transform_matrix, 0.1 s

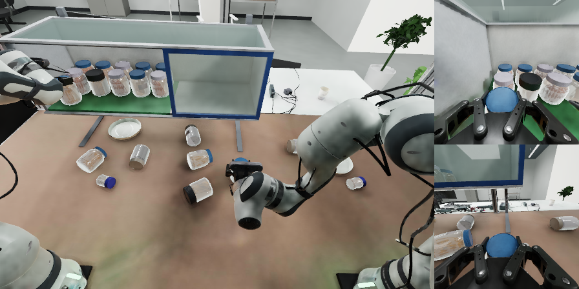R 463 -88 110, 96 -3 -29, -3 -100 1, 69. L 693 718 364, 93 2 -36, 2 -100 1, 69. Camera -144 34 822, 71 -1 -71, 2 -100 3
right matrix: 0.292 -0.030 0.956 0.463 -0.002 -1.000 -0.031 -0.088 0.956 0.007 -0.292 0.110; gripper: 0.069
left matrix: 0.358 0.023 0.933 0.693 0.016 -1.000 0.019 0.718 0.934 0.008 -0.358 0.364; gripper: 0.069

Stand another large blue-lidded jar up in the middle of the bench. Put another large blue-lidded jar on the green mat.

right matrix: 0.293 -0.035 0.956 0.465 -0.009 -0.999 -0.033 -0.084 0.956 0.001 -0.293 0.105; gripper: 0.056
left matrix: 0.363 0.033 0.931 0.702 0.014 -0.999 0.030 0.724 0.932 0.002 -0.363 0.357; gripper: 0.056
